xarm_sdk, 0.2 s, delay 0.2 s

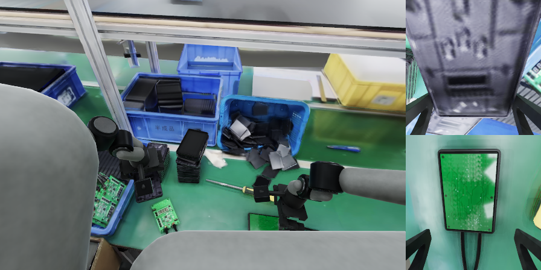R 318 -180 73, -11 13 -99, 98 -13 -12, 89. L 435 249 132, 14 5 -99, -30 95 1, 80. Base. Camera 62 60 694, 70 0 -71, 0 -100 0
right.set_servo_cartesian([318.0, -180.3, 73.1, -172.8, -6.6, 81.6])
right.set_gripper_position(840)
left.set_servo_cartesian([434.9, 249.4, 131.8, 179.5, 8.7, -162.5])
left.set_gripper_position(755)
base.move(0.0, 0.0, 0.0)

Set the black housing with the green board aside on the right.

right.set_servo_cartesian([312.0, -167.6, 43.7, -172.9, -6.4, 81.5])
right.set_gripper_position(847)
left.set_servo_cartesian([434.9, 249.6, 131.7, 179.5, 8.7, -162.5])
left.set_gripper_position(367)
base.move(-0.2, -0.1, 0.0)
